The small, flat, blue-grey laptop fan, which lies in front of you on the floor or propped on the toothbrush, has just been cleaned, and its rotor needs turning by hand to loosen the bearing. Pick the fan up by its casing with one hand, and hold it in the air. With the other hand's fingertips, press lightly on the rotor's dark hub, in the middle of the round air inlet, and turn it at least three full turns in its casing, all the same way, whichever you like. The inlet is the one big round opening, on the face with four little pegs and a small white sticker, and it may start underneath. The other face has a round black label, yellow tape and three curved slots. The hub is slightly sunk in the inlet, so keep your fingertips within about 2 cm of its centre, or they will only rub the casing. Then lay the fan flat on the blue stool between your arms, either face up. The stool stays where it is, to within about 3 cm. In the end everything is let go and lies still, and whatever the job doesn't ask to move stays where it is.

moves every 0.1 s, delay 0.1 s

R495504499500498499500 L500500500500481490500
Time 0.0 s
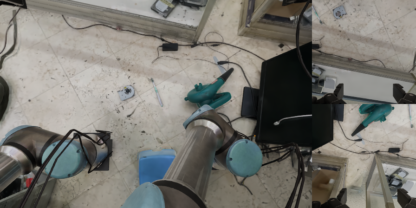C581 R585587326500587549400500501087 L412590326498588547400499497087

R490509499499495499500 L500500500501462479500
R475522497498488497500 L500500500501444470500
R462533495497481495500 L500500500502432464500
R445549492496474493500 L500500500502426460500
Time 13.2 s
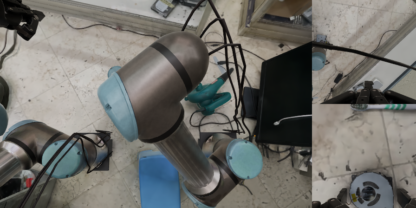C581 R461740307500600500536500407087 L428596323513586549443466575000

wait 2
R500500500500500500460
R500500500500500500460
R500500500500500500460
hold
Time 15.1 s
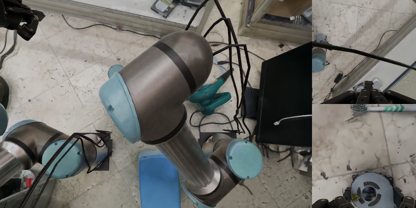C581 R462737307498600499535499406073 L428596323514586549443467575000

R523412507476507529490 L540516493503506485500
R528407508473509533490 L553521491504508481500
R531404510471509536490 L561524490504510478500
R532406511471510536490 L565525489504511476500
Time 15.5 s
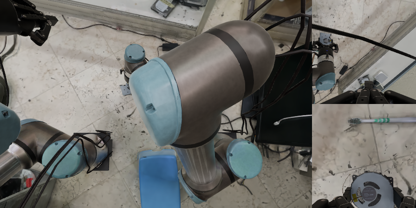C581 R467718309477596481531489406073 L437599322525583550443471577000

R533409511472510536490 L566526489504511476500
R532415512474510534490 L564525490504511476500
R531419512475509532490 L562524490504510477500
R529425512477509529490 L558522491504509479500
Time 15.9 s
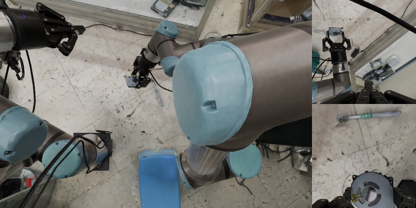C581 R475696311450578462530474408073 L453605319545574549445479581000

R528428512478508528490 L554521492504509480500
R528432512479508526490 L550520494503508482500
R527434512480508525490 L547519495503508483500
R527436512481508525490 L544518496502507484500
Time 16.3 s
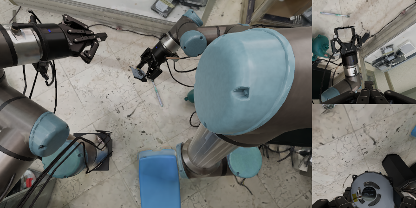C581 R482680313431555453531464412073 L466610318561564548448486584000

R527437512481507524490 L541517496502507485500
R527438512481507524490 L539515497502507486500
R527439511480507524490 L537515497502506486500
R528438511480507525490 L535514498502506487500
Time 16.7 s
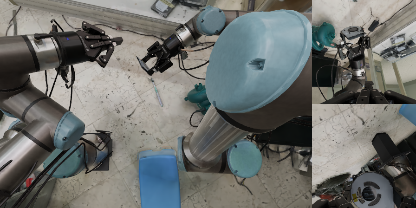C581 R488665315420532450534456417073 L476614317571554545452491587000

R528436512480508525490 L534513499502506487500
R529433512479508526490 L533513500502506488500
R530431513478508527490 L533513501502506488500
R529431512478508527490 L532512503502506489500
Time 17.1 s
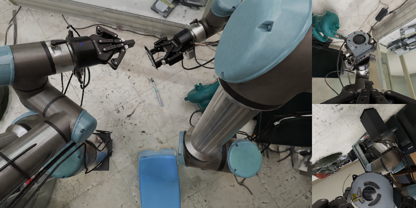C581 R495650318413506451540450423073 L485617317579545542455494589000

R527431512478508527490 L531512504501505489500
R520442509481507523490 L526511504501505490500
R512453506484506519490 L522509504501504492500
R507468504489504512490 L515507503501503494500
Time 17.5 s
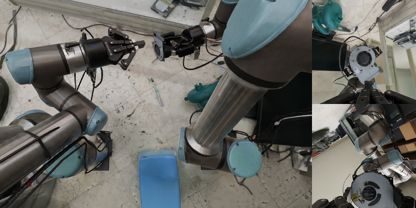C581 R501634320412478458547446430073 L492620318584537539459497591000

R503481502494502507490 L510504502500502496500
R502489501497501504490 L506502501
R501495501 L503501500
R501497501
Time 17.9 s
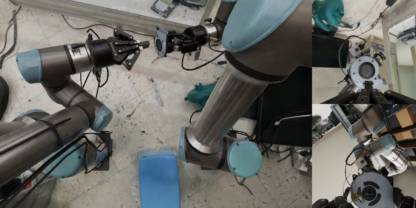C581 R502628320413469462549445432073 L495621318586534538461498592000

hold
hold
hold
hold
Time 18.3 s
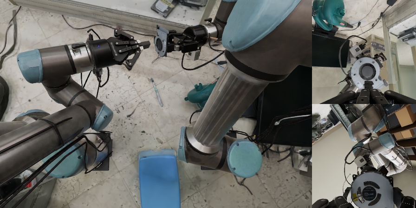C581 R502627321413468462550446432073 L495621318587533537461499592000

hold
L503506503
L507511505501499500500
L512517507
L516521508
L518522509
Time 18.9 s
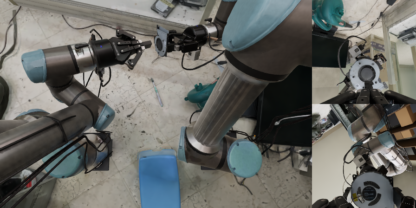C581 R502627321413468462550446432073 L497623320587533538461498592000

L518521509500499500500
L516517508
L515512507
L511508505
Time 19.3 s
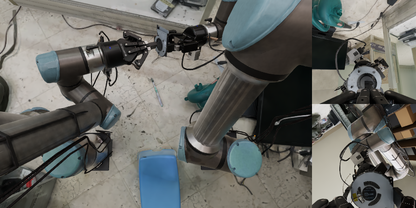C581 R502628321413468462550446432073 L501628322586533538460498592000

L509505504
L506504503
L505502502
L503502501
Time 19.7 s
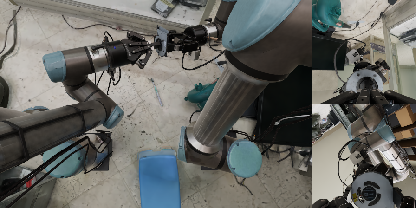C581 R502628321413468462550446432073 L503630323586533539460498591000

L502501501
hold
hold
hold
L500501500
L500501499
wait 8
L500501499520507510500
L500501499540515519500
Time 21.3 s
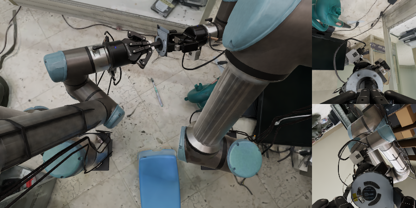C581 R502628321413468462550446432073 L504630323586532539460497591000

L500501499559522528500
L500501499571527534500
L500501499578529536500
L500501499581531538500
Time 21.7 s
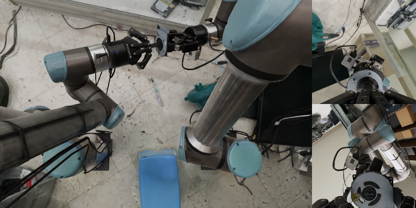C581 R502628321413468462550446432073 L504630323586533539478453586000

L500501499584532539500
L500501499586533540500
L499501499589534542500
L499502499591535543500
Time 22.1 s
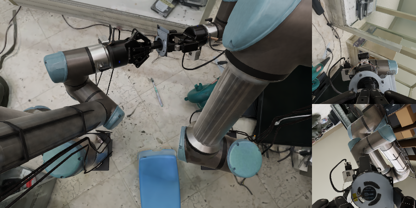C581 R502628321413468462549446432073 L504629323586532539514411543000

L499502500594536544500
L499502500597536545500
L500501500599537546500
L500501500602538547500
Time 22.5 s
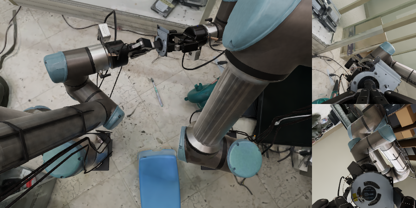C581 R502628321413468462550446432073 L504630323586532539543412479000

L500501500604539548500
L500502500607540550500
L500502500609541551500
L500502499612542552500
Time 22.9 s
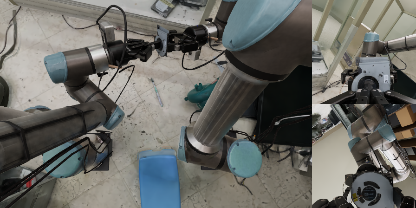C581 R502628321413468462550446432073 L504629323586532539550456425000

L499502499614543553500
L499502499617544555500
L499502499619545556500
L499502500622546557500
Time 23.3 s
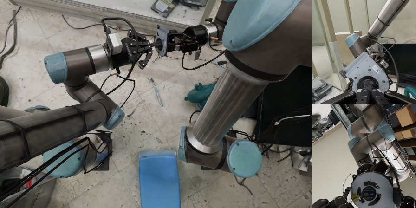C581 R502628321413468462549446432073 L504629323586532539537514408000

L499502500624547558500
L499502500627548559500
L500502500630549561500
L500502500632550562500
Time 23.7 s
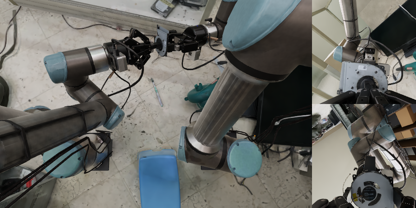C581 R502628321413468462550446432073 L503630323586532539500577436000

L500502500635551563500
L500502500638552564500
L500502500640553565500
L500501500643554566500
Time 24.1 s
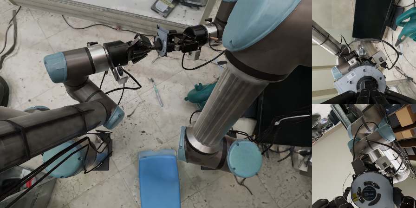C581 R502628321413468462550446432073 L504630323586532539467594495000

L500501500645555568500
L500501500648556569500
L500501500651557570500
L500501500653558571500
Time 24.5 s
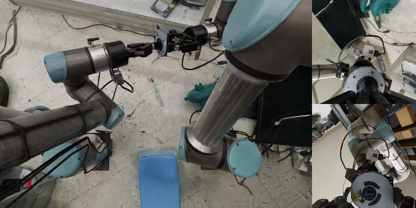C581 R502628321413468462550446432073 L504630323586532539450566556000

L500501500656559572500
L500501500658560574500
L500501500661561575500
L500501500664562576500
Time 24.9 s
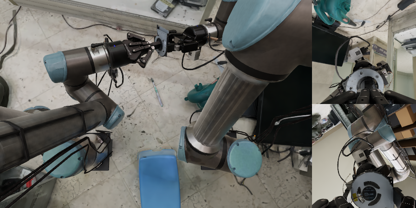C581 R502628321413468462550446432073 L503630323586533539455514588000

L500501500666563577500
L500501500669564578500
L500501501671565579500
L500502501674565581500
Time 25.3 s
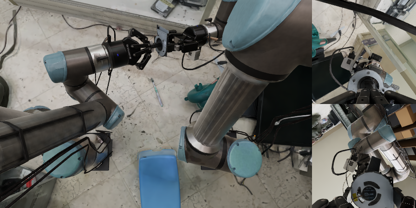C581 R502628321413468462550446432073 L504629323586532539485442580000

L500502501677566582500
L500502501679567583500
L499502501682568584500
L499502501684569585500
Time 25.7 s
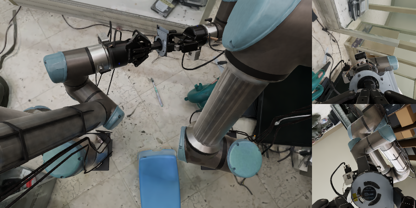C581 R502628321413468462550446432073 L504629322586532539521407531000

L499502501687570586500
L499502501689571587500
L500502501692572589500
L500502501694573590500
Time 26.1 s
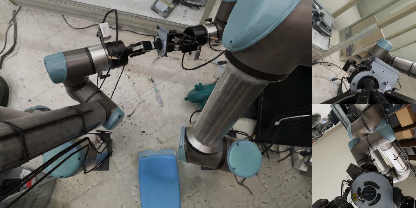C581 R502628321413468462549446432073 L504629322586532539546418466000

L500502501697574591500
L500502501700575592500
L499502501702576593500
L500502501705577595500
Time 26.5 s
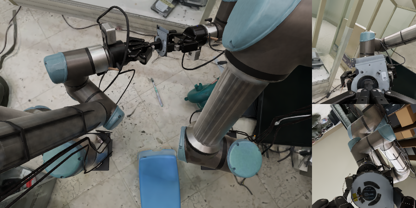C581 R502628321413468462549446432073 L504629323586532539549469418000

L500502501707578596500
L500502500710579597500
L500501500712580598500
L500501500715581599500
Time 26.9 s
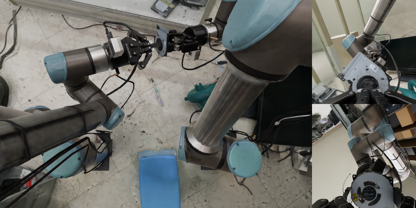C581 R502628321413468462549446432073 L504630323586532539528535410000

L500502500718582601500
L500502500720583602500
L500502500703576594500
L500502501685570586500
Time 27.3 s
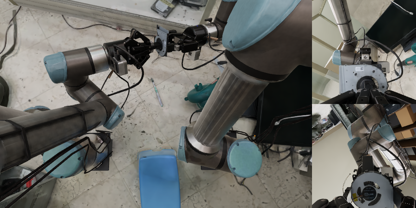C581 R502628321413468462549446432073 L504630323586532539493584446000

L500502501668563578500
L500502501650556570500
L500502501632550562500
L500502501615543553500
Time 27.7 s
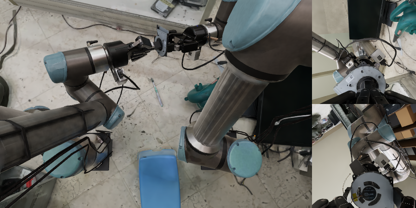C581 R502628321413468462549446432073 L504630323586532539462592508000

L500501501597537545500
L500501501580530537500
L500501501562523529500
L500501501545517521500
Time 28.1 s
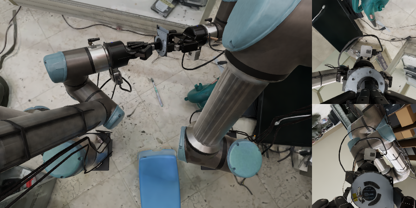C581 R502628321413468462549446432073 L504630323586532539449556566000

L500501501528510513500
L499501501515505507500
L498501500507502504500
L497500500503501502500
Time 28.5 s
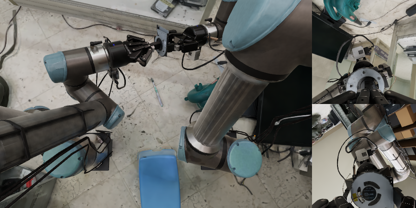C581 R502628321413468462549446432073 L504630323586532539452527584000

L496500499
L496500498
L497500498480492491500
L498500499459485482500
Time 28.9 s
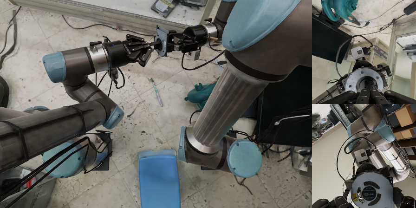C581 R502628321413468462550445433073 L503629323586532539452525584000

L499501499440477473500
L499501500428473467500
L499500500422470464500
L499500500418469462500
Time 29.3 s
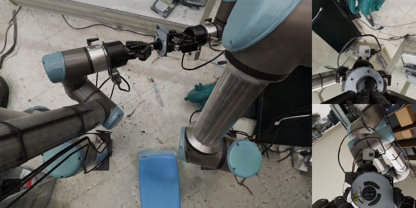C581 R502628321413468462550445433073 L503629322586533539450565557000

L499501500415468461500
L499501500413467460500
L499501499410466459500
L499501499407465457500
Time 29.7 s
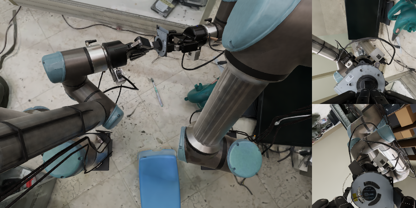C581 R502628321413468462550446433073 L503629323586532539467594495000

L499501499405464456500
L499501499402463455500
L500501499399462454500
L500501499397461453500
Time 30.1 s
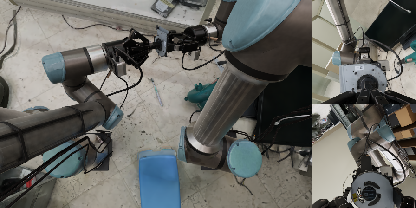C581 R502628321413468462550446432073 L503629322586532539500577436000

L500501499394460451500
L500501499391459450500
L500501499389458449500
L499501500386457448500
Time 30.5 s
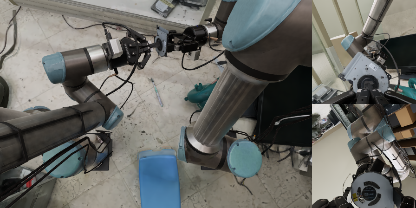C581 R502628321413468462550446432073 L503629322586532539533522408000

L499501500383456446500
L499501500380455445500
L499501500378454444500
L499501500375453443500
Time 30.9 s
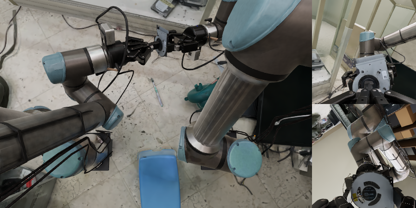C581 R502628321413468462550446432073 L503629322586532539550456426000

L500500499373452442500
L500500500370451440500
L500500500367450439500
L500500500365449438500
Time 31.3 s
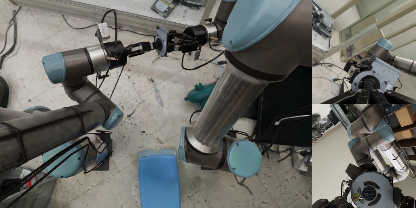C581 R502628321413468462550446432073 L503630322586533539545415472000

L500500500362448437500
L500500500359447435500
L500500500357446434500
L500500500354445433500
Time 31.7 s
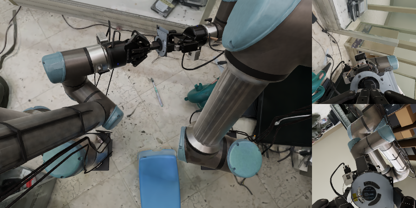C581 R502628321413468462550446432073 L503630322586533539514411544000

L500500500351444432500
L500500500349443431500
L500500500346442430500
L500500500344441428500
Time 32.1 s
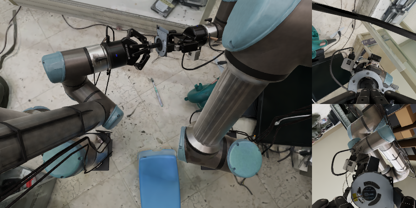C581 R502628321413468462550446432073 L503629322586533539478455586000

L500500500341440427500
L500500500338439426500
L500500500336438425500
L499500500333437423500
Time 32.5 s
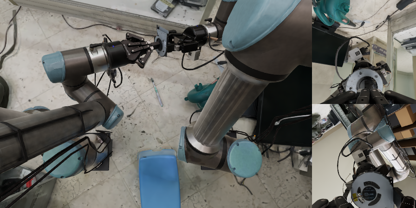C581 R502628321413468462550446432073 L503629322586533539453521586000

L499500500330436422500
L499500500328435421500
L500501500325434420500
L500501500322433418500
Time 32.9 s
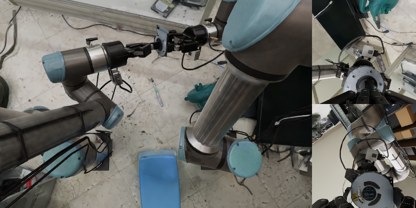C581 R502628321413468462550446432073 L503629322586533539452576543000

L500501500320432417500
L500501500317431416500
L501502500335437424500
L502502501352444432500
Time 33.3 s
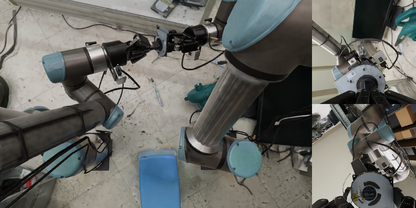C581 R502628321413468462550446432073 L503629322586532539474594479000

L502502501370451440500
L503502501388457449500
L502502501405464457500
L502502500423471465500
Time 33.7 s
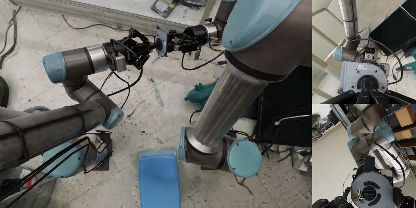C581 R502628321413468462550446432073 L503629323586532539505572431000

L502502500440477473500
L501502500458484481500
L501502500475490489500
L500502500487495494500
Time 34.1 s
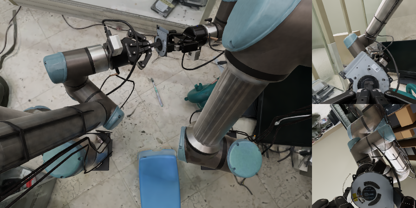C581 R502628321413468462550446432073 L503630323586532539536517408000

L500501500494498497500
L500501500497499499500
hold
hold
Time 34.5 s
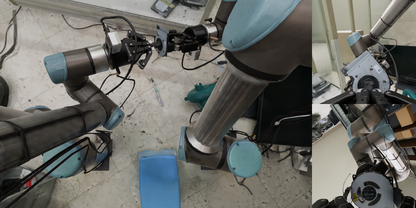C581 R502628321413468462550446432073 L503630323586532540539508408000

L500501500520508510500
L500501500540515519500
L500501500559523528500
L500501500572527533500
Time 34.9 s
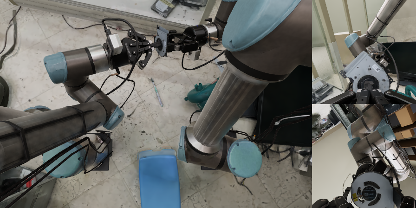C581 R502628321413468462550446432073 L503630323586532539533523409000

L500502500578530536500
L500502500582531538500
L500502500585532539500
L500502500587533541500
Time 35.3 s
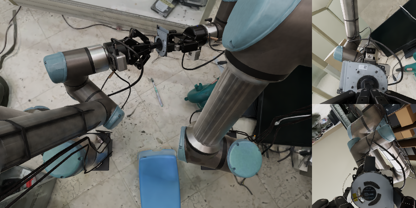C581 R502628321413468462550446432073 L503629323586532539501576435000

L500502500590534542500
L500502500593535544500
L500502500596536545500
L500502500598537546500
